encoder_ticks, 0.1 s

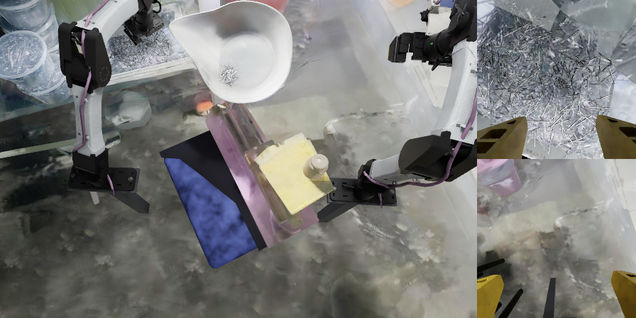R joints -13 78 97 -83 -6 -11, 279 -449 304, 45 -1 -89, -2 -100 0, 94. L joints -15 129 114 -63 -18 -59, 482 317 99, 28 24 -93, 70 -71 3, 60. Camera -262 -20 969, 34 1 -94, 5 -100 1
1897,2938,3156,1106,1982,1922,94,1872,3513,3346,1331,1846,1380,60

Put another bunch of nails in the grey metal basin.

1897,2938,3156,1106,1982,1922,94,1881,3582,3436,1268,1849,1334,60
